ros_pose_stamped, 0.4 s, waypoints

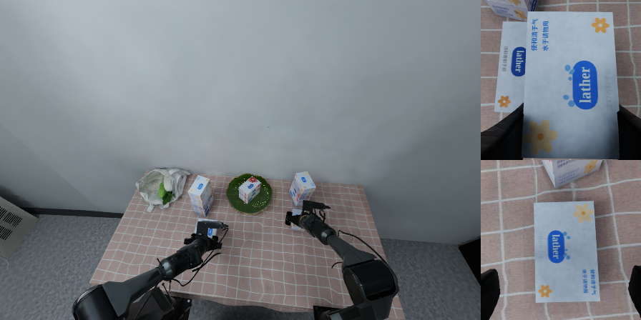R 365 -227 75, 45 -6 -89, -14 -99 -1, 99. L 239 183 109, 52 -2 -86, -5 -100 -1, 56. Camera -43 29 962, 65 4 -76, 7 -100 1
right_pose: {position: {x: 0.3645, y: -0.2274, z: 0.0746}, orientation: {x: 0.970, y: -0.070, z: 0.232, w: 0.012}}
right_gripper: {position: 0.0990}
left_pose: {position: {x: 0.2391, y: 0.1830, z: 0.1089}, orientation: {x: 0.963, y: -0.025, z: 0.268, w: 0.003}}
left_gripper: {position: 0.0565}

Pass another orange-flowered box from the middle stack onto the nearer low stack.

right_pose: {position: {x: 0.3602, y: -0.2307, z: 0.0671}, orientation: {x: 0.972, y: -0.062, z: 0.224, w: 0.021}}
right_gripper: {position: 0.0996}
left_pose: {position: {x: 0.2410, y: 0.1845, z: 0.1125}, orientation: {x: 0.961, y: -0.024, z: 0.276, w: 0.005}}
left_gripper: {position: 0.0161}
